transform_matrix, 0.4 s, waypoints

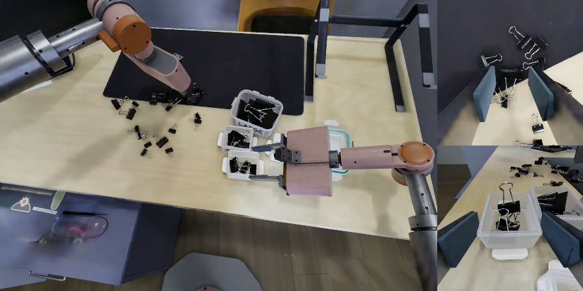R 480 -126 45, 0 90 -44, 100 0 1, 64. L 674 103 54, 23 -13 -97, -47 -88 1, 34. Camera 293 -95 569, 39 11 -91, 13 -99 -6
right matrix: -0.004 1.000 0.003 0.480 0.438 -0.001 0.899 -0.126 0.899 0.005 -0.438 0.045; gripper: 0.064
left matrix: 0.854 -0.469 0.226 0.674 -0.451 -0.883 -0.129 0.103 0.260 0.009 -0.966 0.054; gripper: 0.034

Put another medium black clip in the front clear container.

right matrix: -0.004 1.000 0.002 0.479 0.441 0.000 0.898 -0.128 0.898 0.005 -0.441 0.043; gripper: 0.059
left matrix: 0.824 -0.522 0.218 0.673 -0.502 -0.853 -0.143 0.103 0.261 0.008 -0.965 0.046; gripper: 0.044
